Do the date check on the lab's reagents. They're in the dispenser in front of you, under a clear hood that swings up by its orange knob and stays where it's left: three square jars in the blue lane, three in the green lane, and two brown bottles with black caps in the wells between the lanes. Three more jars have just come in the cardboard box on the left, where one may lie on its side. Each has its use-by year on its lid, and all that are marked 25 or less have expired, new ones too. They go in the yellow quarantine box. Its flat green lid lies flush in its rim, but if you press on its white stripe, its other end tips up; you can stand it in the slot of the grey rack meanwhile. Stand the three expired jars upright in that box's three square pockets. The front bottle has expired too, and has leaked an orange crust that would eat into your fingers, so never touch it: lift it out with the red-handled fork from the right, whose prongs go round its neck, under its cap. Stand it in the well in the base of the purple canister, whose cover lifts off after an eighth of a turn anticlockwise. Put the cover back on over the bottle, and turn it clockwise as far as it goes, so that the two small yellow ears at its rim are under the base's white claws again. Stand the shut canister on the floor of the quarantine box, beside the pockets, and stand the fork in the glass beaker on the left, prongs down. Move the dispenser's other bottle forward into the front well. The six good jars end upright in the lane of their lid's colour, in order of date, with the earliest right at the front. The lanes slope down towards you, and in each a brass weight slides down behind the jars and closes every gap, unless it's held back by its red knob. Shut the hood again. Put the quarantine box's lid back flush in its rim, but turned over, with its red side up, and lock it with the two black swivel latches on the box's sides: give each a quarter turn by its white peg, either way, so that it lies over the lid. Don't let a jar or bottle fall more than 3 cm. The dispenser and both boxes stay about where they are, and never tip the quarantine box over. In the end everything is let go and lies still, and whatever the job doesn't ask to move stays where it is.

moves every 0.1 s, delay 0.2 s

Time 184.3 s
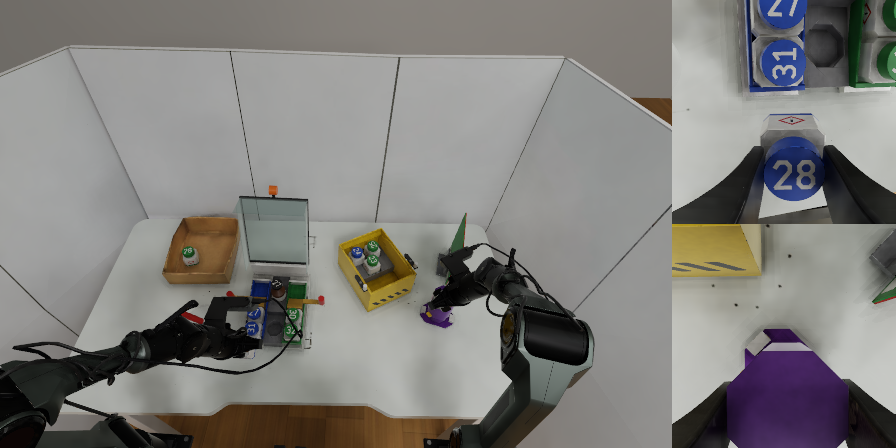C549 R571710368484595528589501546057 L447705332521593532598480494032

L503507507
L503507506
L503507506
L503507506
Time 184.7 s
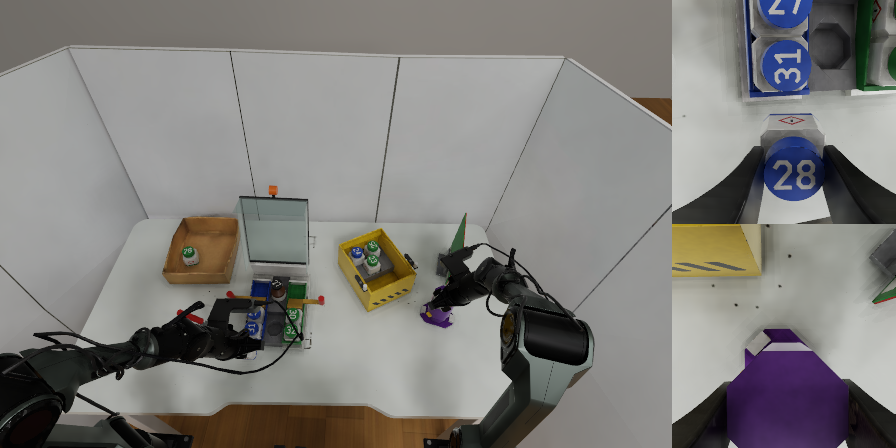C549 R571710368484595528589501546057 L447708333520593532598481493032

L503504505
L503501504
L503499503
L503498503
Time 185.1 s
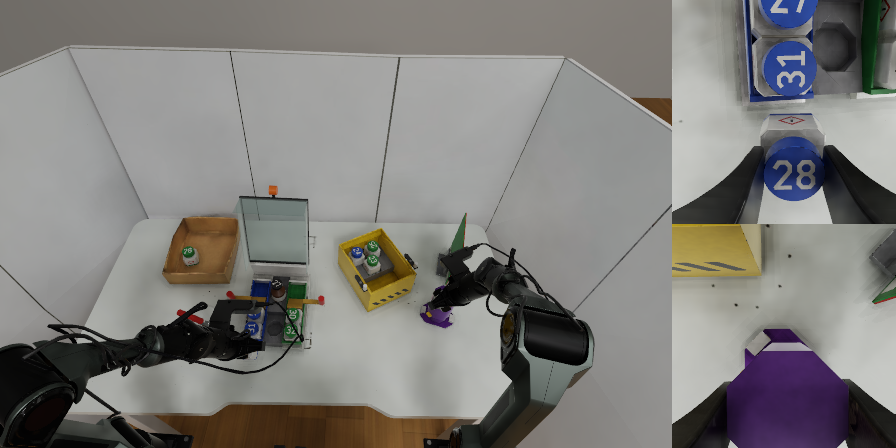C549 R571710368484595528589501546057 L447711333521593532598481492032

L502499503
L502499502
L501499502
L501498501
